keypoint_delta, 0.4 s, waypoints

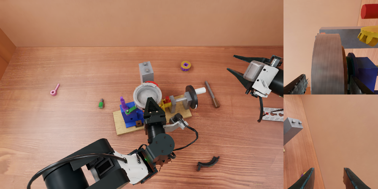R 223 415 319, -71 19 68, 34 -75 56, 33. L -5 590 292, -14 2 99, -4 100 -3, 49. Camera 754, -5 87 49, 100 6 0

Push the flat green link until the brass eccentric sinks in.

R500500500501497503498504498 L519497507513502502509493501
